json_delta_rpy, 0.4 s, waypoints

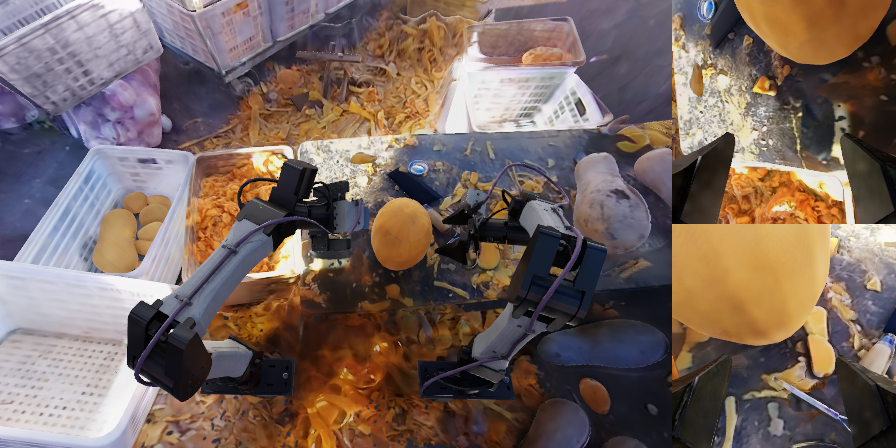R 318 -218 128, 30 89 -35, 95 -32 -2, 87. L 301 39 223, 34 -71 -62, -89 -3 -45, 86. Camera -132 29 909, 52 2 -85, 2 -100 -2

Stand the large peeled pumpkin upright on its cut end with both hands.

{"right": {"position": {"x": -9.7, "y": -14.2, "z": 20.0}, "rotation": {"roll": -2.8, "pitch": 0.1, "yaw": -2.9}}, "left": {"position": {"x": -8.3, "y": 13.8, "z": 8.0}, "rotation": {"roll": -0.6, "pitch": -2.0, "yaw": 0.4}, "grip": 1.00}}
